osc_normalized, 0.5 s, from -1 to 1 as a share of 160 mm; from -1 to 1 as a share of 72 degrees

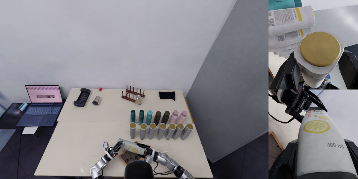R 247 -2 152, 38 93 0, 59 -24 77, 51. L 286 99 156, 65 -72 25, -26 10 96, 46. Camera -43 44 1009, 69 -4 -72, -4 -100 2

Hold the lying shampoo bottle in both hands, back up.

[-0.005, 0.001, -0.014, -0.003, 0.002, 0.002, 0.64, -0.002, -0.001, 0.009, -0.005, 0.003, 0.002, -0.54]
